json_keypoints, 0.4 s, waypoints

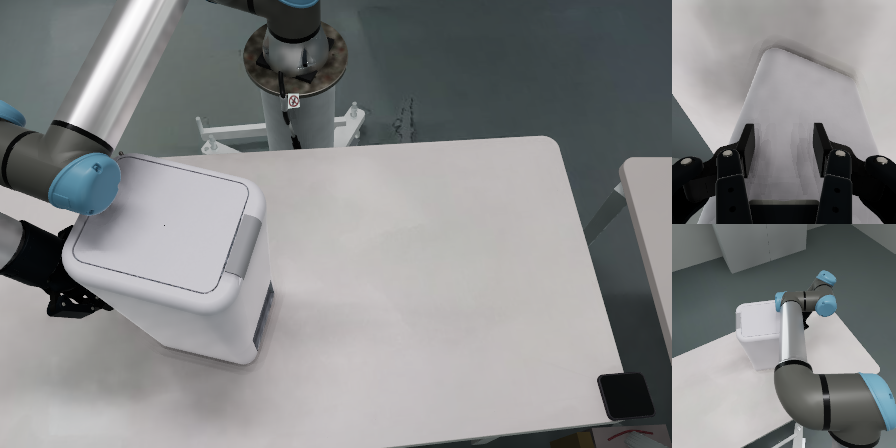R 696 24 163, -16 48 -86, -84 -52 -13, 49. Camera 852 448 994, -43 -17 -89, -40 92 2
{"arm": {"points": [716.1, -33.7, 266.5, 725.6, 41.7, 167.4, 667.0, 5.6, 158.6]}}

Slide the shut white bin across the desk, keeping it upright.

{"arm": {"points": [698.0, -9.5, 268.5, 707.9, 66.1, 169.5, 648.9, 29.7, 160.5]}}
